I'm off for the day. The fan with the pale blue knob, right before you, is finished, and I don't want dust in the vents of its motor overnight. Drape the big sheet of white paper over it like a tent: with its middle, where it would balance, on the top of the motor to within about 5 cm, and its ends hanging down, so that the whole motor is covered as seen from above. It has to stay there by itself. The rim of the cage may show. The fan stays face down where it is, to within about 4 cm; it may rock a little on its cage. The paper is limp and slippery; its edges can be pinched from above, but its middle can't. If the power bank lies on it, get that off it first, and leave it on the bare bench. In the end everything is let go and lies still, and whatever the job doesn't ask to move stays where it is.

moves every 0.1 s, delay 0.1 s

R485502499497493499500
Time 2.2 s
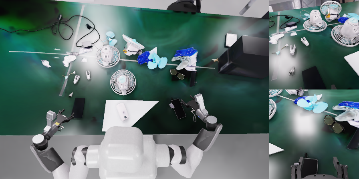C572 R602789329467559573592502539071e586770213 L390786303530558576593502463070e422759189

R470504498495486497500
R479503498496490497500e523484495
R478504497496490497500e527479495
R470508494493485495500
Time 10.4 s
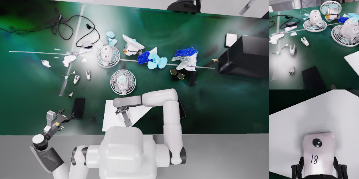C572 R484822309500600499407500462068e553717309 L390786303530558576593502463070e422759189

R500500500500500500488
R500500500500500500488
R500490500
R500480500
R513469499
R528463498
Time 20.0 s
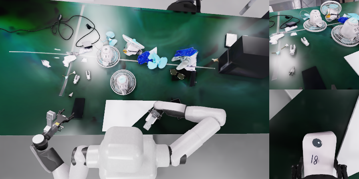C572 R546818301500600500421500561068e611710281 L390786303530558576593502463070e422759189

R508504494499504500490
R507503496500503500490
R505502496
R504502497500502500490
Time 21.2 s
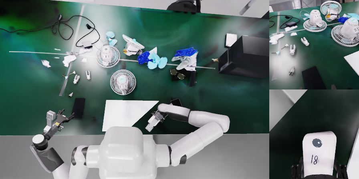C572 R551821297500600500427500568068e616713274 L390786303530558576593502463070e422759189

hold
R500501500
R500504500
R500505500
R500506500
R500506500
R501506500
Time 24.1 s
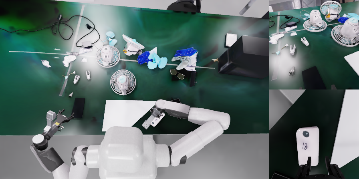C572 R545807301500600500427500568033e614708276 L390786303530558576593502463070e422759189

hold
hold
hold
R497501502500501500500e498501502
R490505506498505503500e495505508
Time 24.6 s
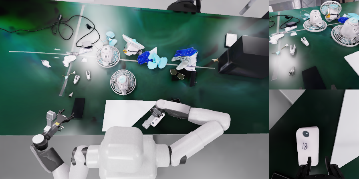C572 R545806301500600500427500568032e614709277 L390786303530558576593502463070e422759189

R479511513494510506500e490510514
R469515520492515508500e484517520
R456516525491519512500e480524523
R446516527489522515500e476529522
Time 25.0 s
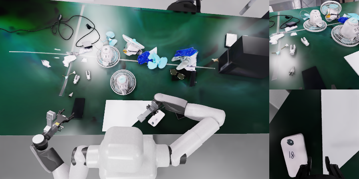C572 R534810307488599492440499580032e609713282 L390786303530558576593502463070e422759189

R439516529487524516500e473535521
R435514530485526517500e470539518
R437512528484527517500e471539513
R444511526485526515500e473537508
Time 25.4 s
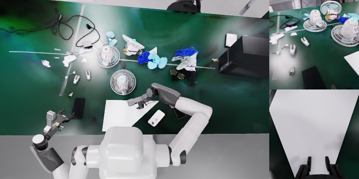C572 R508814321458590484473505596032e599726290 L390786303530558576593502463070e422759189

R454510521486522513500e476533504
R466508515488517510500e481526501
R481507509493511505500e488517499
R493504503497504502500e495508499
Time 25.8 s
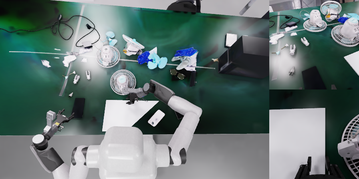C572 R491816330439578485500519598032e591737292 L390786303530558576593502463070e422759189

R498502499
hold
R500501498
hold
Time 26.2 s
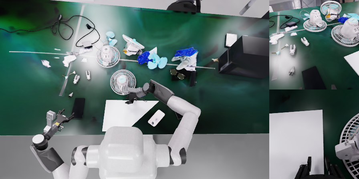C572 R490817331438577485502520598032e590739292 L390786303530558576593502463070e422759189

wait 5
R499502501
R497504501
R496505502
R497504501
R498505501
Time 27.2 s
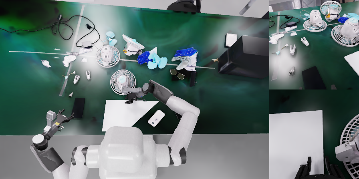C572 R489818331437576485502521598032e589740292 L390786303530558576593502463070e422759189

R498506501
R498506501
R498505500
R499505500
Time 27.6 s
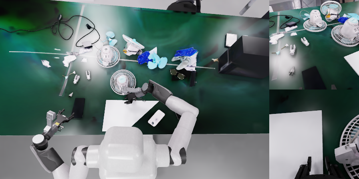C572 R488819331437576484502521598032e588740293 L390786303530558576593502463070e422759189

R499506500
R499506500
R499506500
R500507500
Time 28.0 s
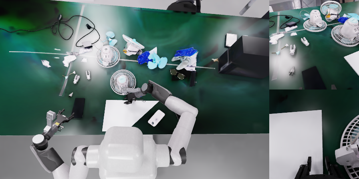C572 R487821331437576484502521598032e587741293 L390786303530558576593502463070e422759189

R501506500
R501506500
R500507501
R500506500
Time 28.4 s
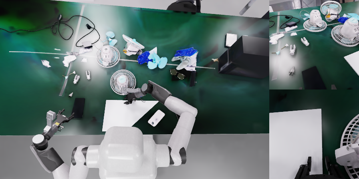C572 R487823331437576485502521598032e586742293 L390786303530558576593502463070e422759189

R500500500
R500500500
hold
hold
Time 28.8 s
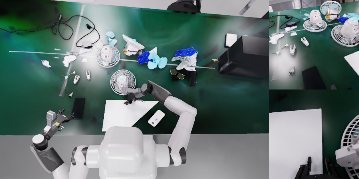C572 R487823331437576484501521598032e586742293 L390786303530558576593502463070e422759189

R500500501500500500468
R500500501500500500468
R500500501500500500481
R500500501500500500492
